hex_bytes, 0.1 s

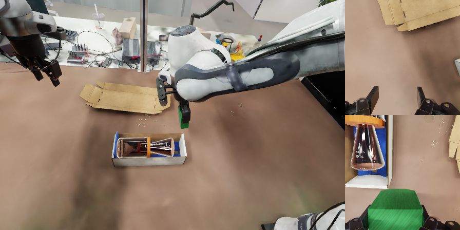R 117 538 459, 18 98 2, -14 1 99, 73. L -386 436 478, 0 100 0, 95 0 -32, 64. Camera 717, 10 76 64, 99 -13 0

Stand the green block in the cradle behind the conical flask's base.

82E76C7F28047F18109EA800800800800800800437
